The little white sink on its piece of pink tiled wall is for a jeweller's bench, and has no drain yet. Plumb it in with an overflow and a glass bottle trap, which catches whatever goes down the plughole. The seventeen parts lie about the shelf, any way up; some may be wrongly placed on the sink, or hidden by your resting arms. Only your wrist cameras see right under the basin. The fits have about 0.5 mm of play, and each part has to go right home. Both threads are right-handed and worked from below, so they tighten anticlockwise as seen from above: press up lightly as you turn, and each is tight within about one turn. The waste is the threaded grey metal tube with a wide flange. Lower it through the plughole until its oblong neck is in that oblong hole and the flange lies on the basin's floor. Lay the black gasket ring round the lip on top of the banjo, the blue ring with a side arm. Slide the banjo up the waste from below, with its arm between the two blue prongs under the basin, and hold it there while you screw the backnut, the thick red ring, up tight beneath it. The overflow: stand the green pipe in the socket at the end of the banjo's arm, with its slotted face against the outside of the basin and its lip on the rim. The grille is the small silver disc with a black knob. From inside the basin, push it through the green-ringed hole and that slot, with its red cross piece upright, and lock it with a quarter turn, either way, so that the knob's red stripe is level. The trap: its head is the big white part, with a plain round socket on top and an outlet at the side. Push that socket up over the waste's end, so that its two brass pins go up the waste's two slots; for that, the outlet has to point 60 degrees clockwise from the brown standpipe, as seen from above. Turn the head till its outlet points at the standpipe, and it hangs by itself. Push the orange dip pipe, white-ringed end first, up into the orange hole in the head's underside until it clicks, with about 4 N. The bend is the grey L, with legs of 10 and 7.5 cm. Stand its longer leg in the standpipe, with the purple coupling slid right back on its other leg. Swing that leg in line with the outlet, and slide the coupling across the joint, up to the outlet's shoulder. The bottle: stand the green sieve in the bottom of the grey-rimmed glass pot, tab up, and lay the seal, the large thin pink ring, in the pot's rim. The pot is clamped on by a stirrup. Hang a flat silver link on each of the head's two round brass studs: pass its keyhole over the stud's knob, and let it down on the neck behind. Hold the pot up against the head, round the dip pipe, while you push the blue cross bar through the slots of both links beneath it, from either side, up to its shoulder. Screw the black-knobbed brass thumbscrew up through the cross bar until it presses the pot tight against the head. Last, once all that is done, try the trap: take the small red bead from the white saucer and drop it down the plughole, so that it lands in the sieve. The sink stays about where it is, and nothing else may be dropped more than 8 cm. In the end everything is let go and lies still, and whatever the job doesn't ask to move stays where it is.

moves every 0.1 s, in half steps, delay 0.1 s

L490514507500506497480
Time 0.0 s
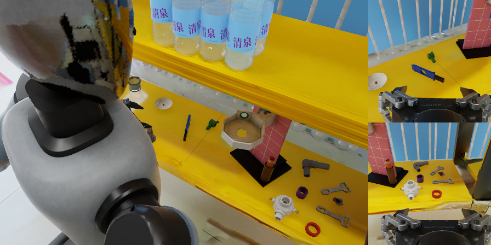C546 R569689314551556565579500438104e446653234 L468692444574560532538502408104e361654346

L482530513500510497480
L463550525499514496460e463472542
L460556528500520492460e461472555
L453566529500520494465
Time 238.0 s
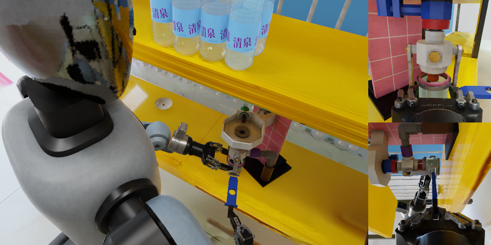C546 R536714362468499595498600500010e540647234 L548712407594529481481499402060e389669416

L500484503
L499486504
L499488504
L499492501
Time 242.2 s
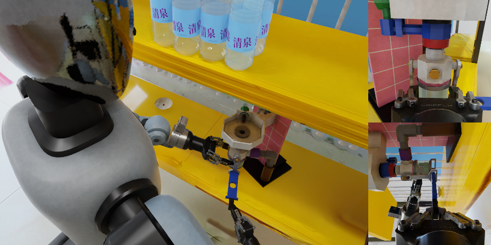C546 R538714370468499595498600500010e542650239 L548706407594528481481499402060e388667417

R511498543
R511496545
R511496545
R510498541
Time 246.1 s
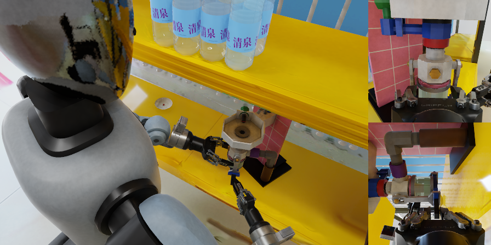C546 R542714392468499595498600501020e549655254 L548706407594528482481499402068e388667417

hold
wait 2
R506502480 L476494504
R513502462 L455488508
R517504446 L436484512
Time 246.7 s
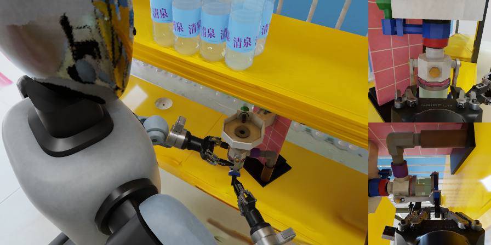C546 R544713388469498595498600501020e549654252 L544705408594529482481499402068e384664418

R515504444 L429480511
R509504466 L418490511496494501500
R500504489 L409498511490490501500
Re511492506 L394512515487486501491
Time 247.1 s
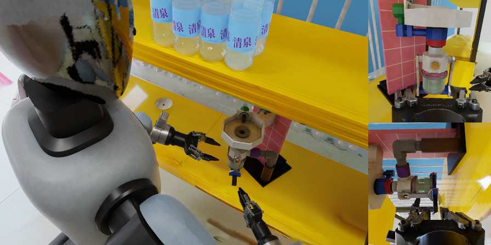C546 R546714381469499595498600501020e549651249 L528703411595527484485496401068e371651419

Re513490507 L382518526486482500491
L375528536487480501489
L375532544490478501493
L378534556493478501491
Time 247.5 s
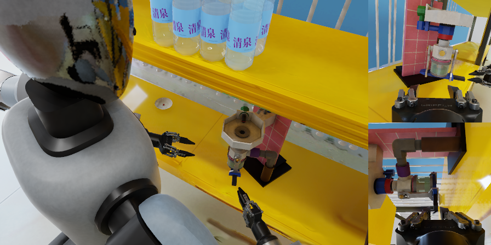C546 R546714381469499595498600501020e550650249 L504705419597524496499487401055e358635417

L378536561494480503494
L382536568499480501495
L385536571500480503500e464476446
L386536576501480504500e461492429
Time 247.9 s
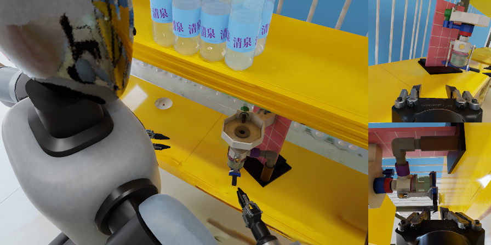C546 R545714381468499595498600500020e550650249 L481711431597524509513484402049e352624413

Re511490506 L386530584504480501500
Re513490507 L389528587506482503500
L389530587507482504500e481510438
L392526584508482506500e481524423
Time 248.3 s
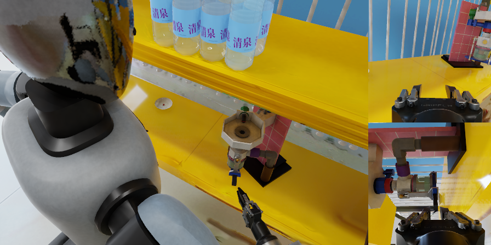C546 R546714381468499595498600501020e552649250 L459716447595524521525488404048e347623403

L393522591510480504500
L406516587510484504500
L413516580508486506500e499534456
L426512570510488504500e502544448
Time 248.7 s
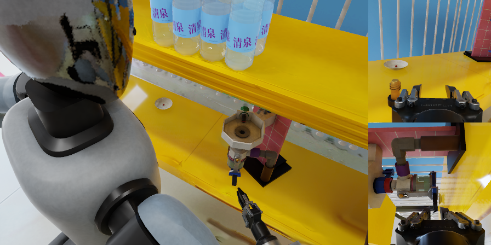C546 R545714381468499595498600501020e552649250 L440721463591526533535494407048e345627394

L432506570511488503500
L450504555508492503500
Re508492506 L462504541506494503500e509534469
Re508492506 L481500521e507532468
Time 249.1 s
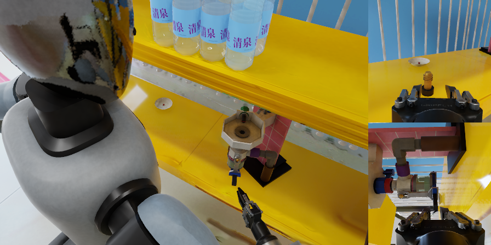C546 R546714381469499595498600501020e552649250 L429722473588526539540500408048e346633389

L493496516
L501496507
L501498504
hold
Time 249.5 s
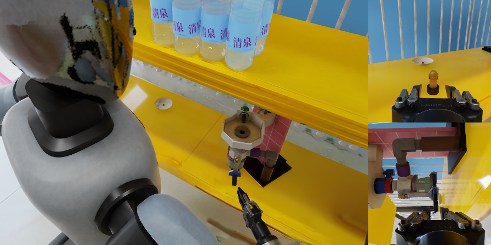C546 R546714381468499595498600501020e553648251 L428722474588525540542501409048e347636386

hold
hold
hold
hold
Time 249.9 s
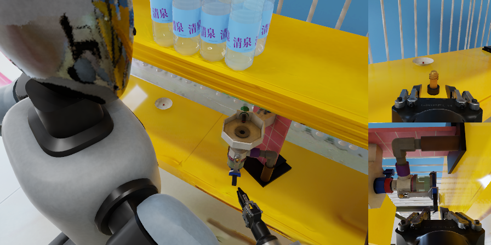C546 R546714381468499595498600501020e553648251 L428722475588525540542501409048e348637387

hold
L521518510500508500500
L541538522499516501500
L530528519500510500500e528554512
L520522511500504500494e524550487
L518524510499502499494
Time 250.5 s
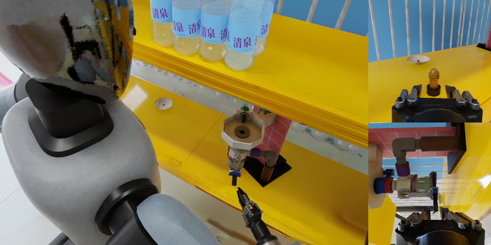C546 R546714381468499595498600501020e553648251 L434728477591526533534500406047e352644391

L521514510500504500490
L514514503499502501493
L506510497499500501478e511522483
L503504497500500500481e509520480
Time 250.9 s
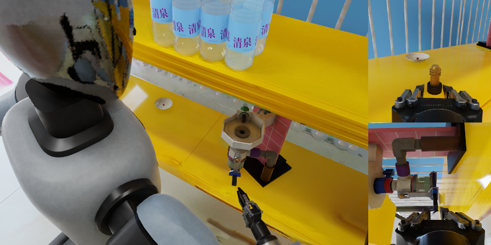C546 R546714381468499595498600501020e553648251 L437731478591527531532500405032e354648390

L500498503501498499488
L501498501500500500490
L501498501500500500490
L501498501501500499490
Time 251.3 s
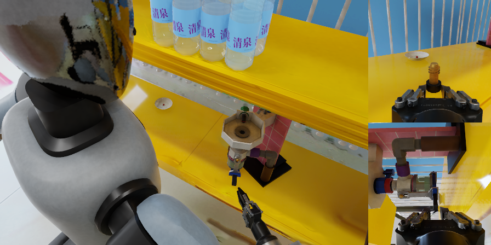C546 R546714381468499595498600501020e553648251 L437731478591527532533500406030e355650389

L501480501
L500464500
L501446499
L503436497e479472473
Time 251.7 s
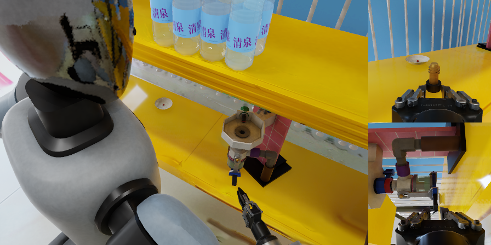C546 R546714381468499595498600501020e553648251 L437724479591526532533500406030e353647387

L503458497e489488477
L500484497
L499500496
hold
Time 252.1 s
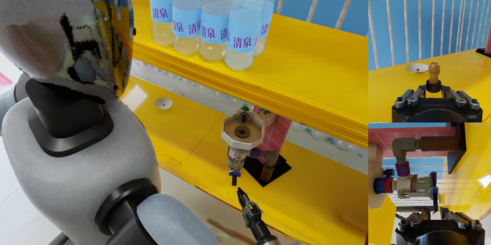C546 R546714381468499595498600501020e553648251 L437719479591526532533500406030e351643387

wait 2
L516482490493510501490
L531464483489518503490
L557440483483530503490
L572434476477538503490
L591432484476546501490
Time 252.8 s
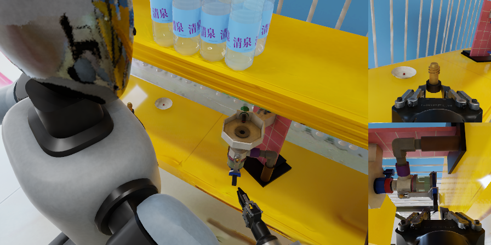C546 R546714381468499595498600501020e553648251 L447709474595531510514487402030e351638397

L601438485473550501490
L603454496477548500490
L599470504482544498490
L593488506487536498490
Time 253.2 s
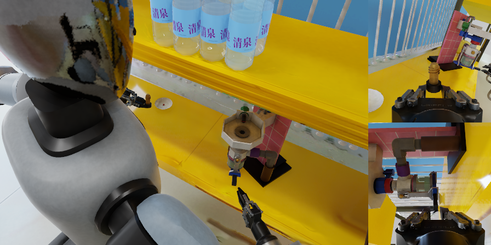C546 R546714381468499595498600501020e553648251 L468699470591528470479469407030e362636421

L589496508492530497490
L588504501494528497490
L591512498496526496490e610550552
L586516491499522493490e597516556
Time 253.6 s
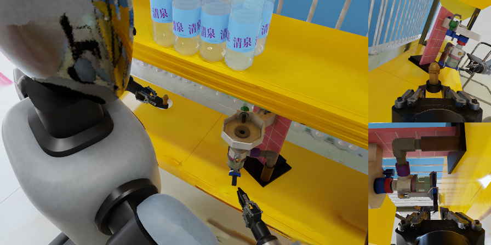C546 R546714381468499595498600501020e553648251 L485701469583525449459465416030e382644435

L579522486503518494490
L578536468506518494490
L588540453506518492490e583522522
L591546433509516492490
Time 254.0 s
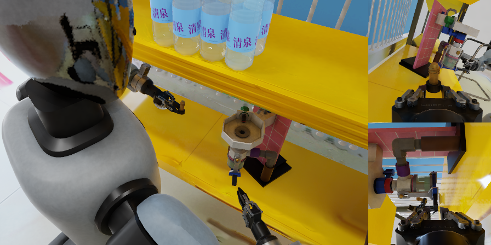C546 R546714381468499595498600501020e553648251 L503707462576521439446471421030e398648442

L590548426511514492490
L578546411511510492490
L576542403513508490490
L563542393513506490490
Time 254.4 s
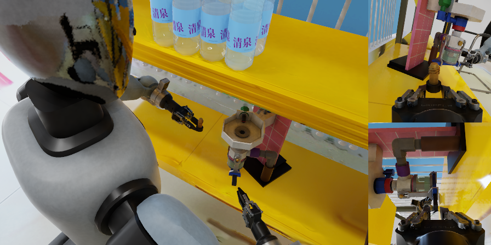C546 R546714381468499595498600501020e553648251 L520717446574523437439482423030e407655440

L562540386511504492490
L553538383511502492490e494518483
L550532386511502492490e494518483
L539528394511502494490
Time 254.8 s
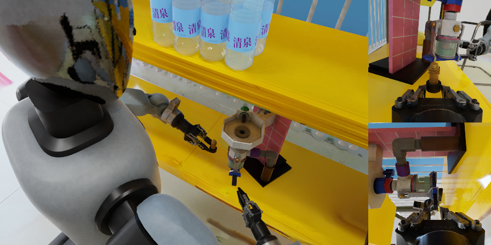C546 R546714381468499595498600501020e553648251 L532725425575525439438493422030e406659436

L535522407509500494490
L523516429506500494490
L517512446504500496490
L509506475
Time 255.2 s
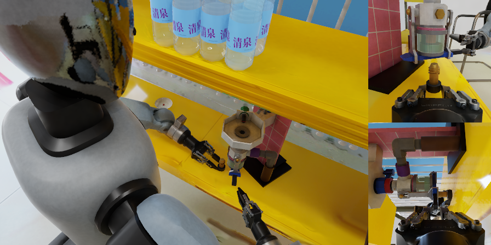C546 R546714381468499595498600501020e553648251 L538729411576526441439500421030e406662433

L503502489
hold
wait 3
L511502497
L523502495501500501490
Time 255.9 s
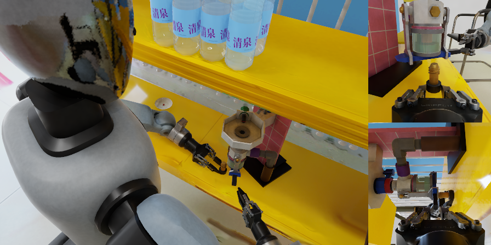C546 R546714381468499595498600501020e553648251 L539730409576526441439500421030e407663432

L531500495
L533498496
L528500497
L521502499
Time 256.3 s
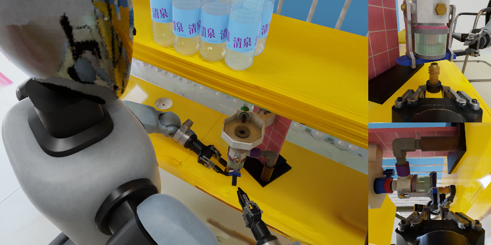C546 R546714381468499595498600501020e553648251 L545730407576527441438500421030e411665432

L517502500
L514500500
L514500500
L511500500
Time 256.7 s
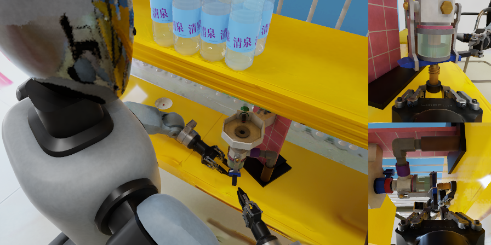C546 R546714381468499595498600501020e553648251 L547730407576527441438500421030e413666431

L506500500
hold
L501496501
L501494501
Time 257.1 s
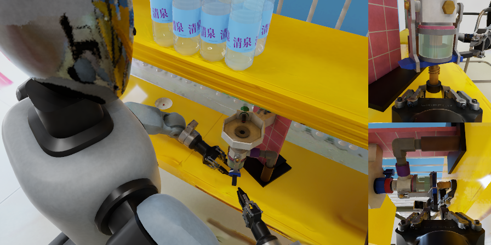C546 R546714381468499595498600501020e553648251 L548730407576527441439500421030e414666431

L501492501
L501492501
L501492501
L501492501
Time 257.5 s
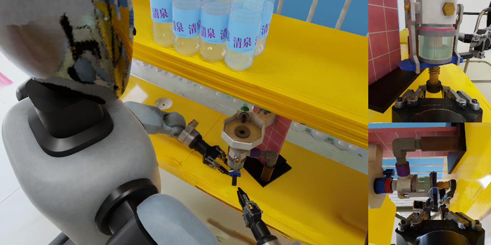C546 R546714381468499595498600501020e553648251 L548729407576527441438500421030e414666432

L500494503
L500496503
L501496501
L501496501
L501496501
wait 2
L500496503499498501490
L500496503
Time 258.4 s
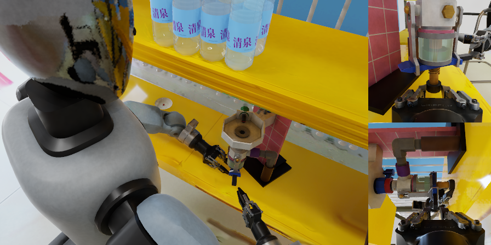C546 R546714381468499595498600501020e553648251 L548728407576527441439500421030e413666432

L500496500
L499496499
L500494500
L500494500
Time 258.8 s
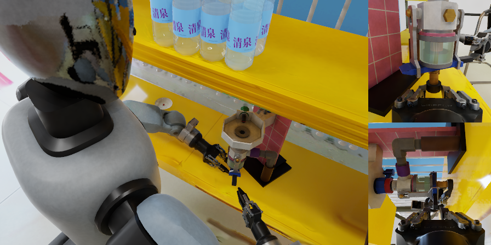C546 R546714381468499595498600501020e553648251 L548727407576527441439500421030e413665432

L500494500
L500494500
L500494500
L500494500
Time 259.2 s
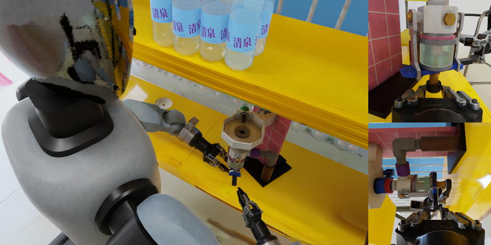C546 R546714381468499595498600501020e553648251 L548726407576527441439500421030e412665432

hold
hold
L499496499500496500490
L500496497500492500490
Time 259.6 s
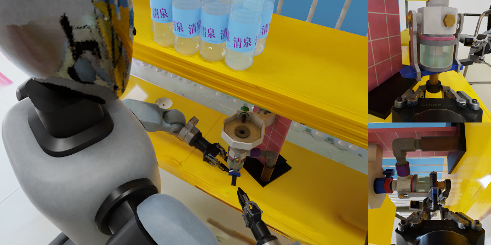C546 R546714381468499595498600501020e553648251 L548726407577528442440499420030e411665432

L497496494499486499490
L499496493499480499490
L497498491500472500490
L499496490500468500490
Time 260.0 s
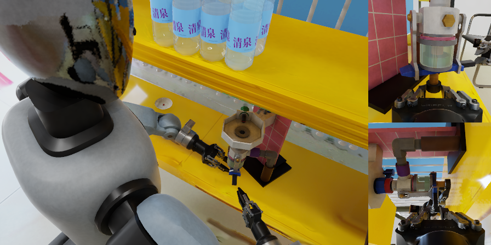C546 R546714381468499595498600501020e553648251 L549726408585528456454500411030e404665430

L496496487499466499490
L497496489499466499490
L497496489499466499490
L500496489499464499490
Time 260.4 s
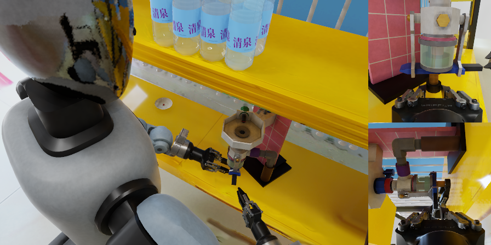C546 R546714381468499595498600501020e553648251 L548726409594527480479501402030e396667423

L500498489497464500490
L500498489497466500490
L500496492500466500490
L500498492500464500490
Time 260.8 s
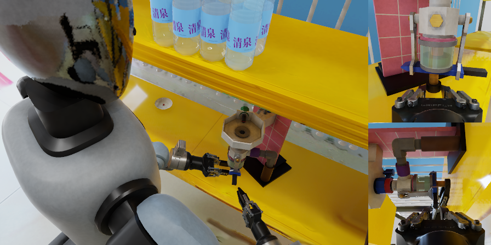C546 R546714381468499595498600501020e553648251 L548726409596527506506501400030e393672413

L500498492497464500490
L500498492497464500490
L500498494500470500490
L501498493499476499490
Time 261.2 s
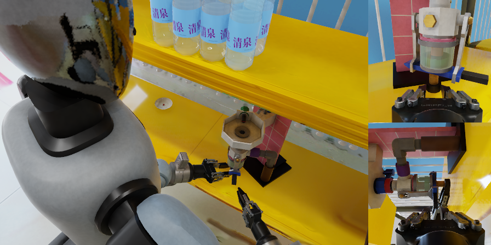C546 R546714381468499595498600501020e553648251 L548725409591528531532501405030e394678401

L501500496500484500490
L500500494500490500490
hold
L501500496
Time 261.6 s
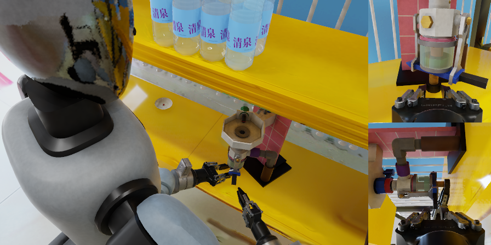C546 R546714381468499595498600501020e553648251 L548725409588528539540500408030e396681395

hold
L503498497
L503498497
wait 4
L500500500500500500518
L500500500500500500518
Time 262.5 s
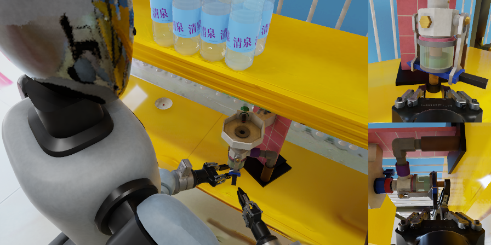C546 R546714381468499595498600501020e553648251 L548725409588527539540500408032e396681394

L499502499500500500514
L499502499500500500505
L499504499
L499504499
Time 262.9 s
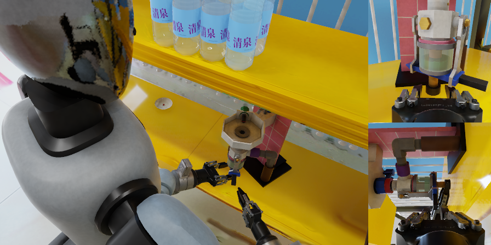C546 R546714381468499595498600501020e553648251 L549725409588527539540500408047e396681395

L497504500
L499502501501504501500
L499502501501506501500
L499500504500514500500
L500498503500522500500
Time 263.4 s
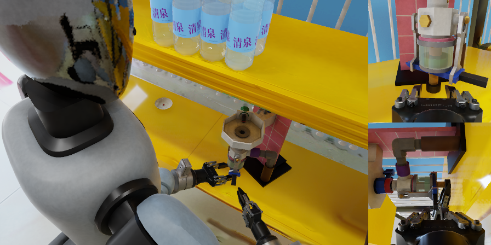C546 R546714381468499595498600501020e553648251 L548726408590528533535500406047e394679398

L499496510503528500500
L501492510501532499500
L503494511501534499500
L503496511501536499500
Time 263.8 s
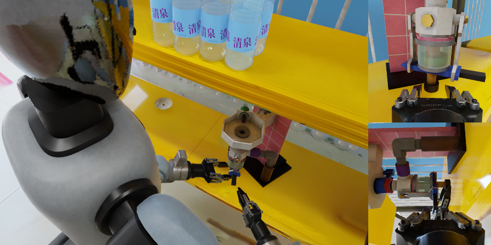C546 R546714381468499595498600501020e553648251 L548725407596527512512500401047e392674409

L501498513503536500500
L501500516503534500500
L501498513501534499500
L501502510501536499500
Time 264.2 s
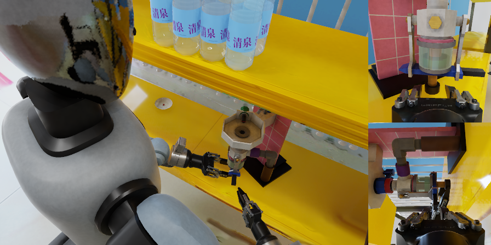C546 R546714381468499595498600501020e553648251 L549725407595526486485499401047e394668420

L503502511501536501500
L501502513501534501500
L501500513501534499500
L503504511503534500500
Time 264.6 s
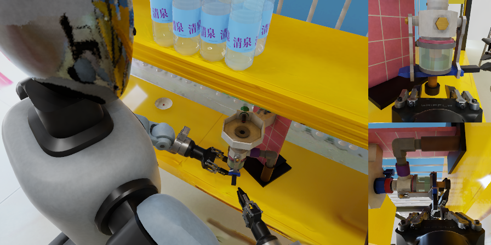C546 R546714381468499595498600501020e553648251 L548725407588526460459499409047e402665428

L504502513501534501500
L506498511500534500500
L506502511500534500500
L504502510500534500500
